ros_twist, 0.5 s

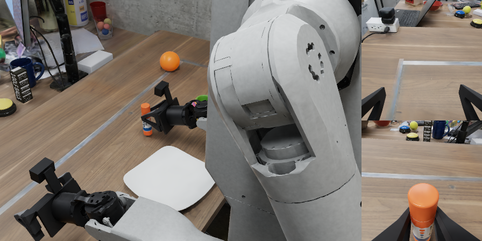R 483 -231 75, 95 1 -31, 2 -100 3, 27. L 451 243 147, 94 -1 -35, 0 -100 2, 89. Camera -124 648 801, 40 -72 -57, -87 -49 0

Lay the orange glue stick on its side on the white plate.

right_twist: {linear: {x: -0.025, y: 0.018, z: 0.057}, angular: {x: -0.50, y: 0.13, z: 0.48}}
right_gripper: {position: 0.012}
left_twist: {linear: {x: 0.000, y: 0.000, z: 0.000}, angular: {x: 0.00, y: 0.00, z: 0.00}}
left_gripper: {position: 0.089}
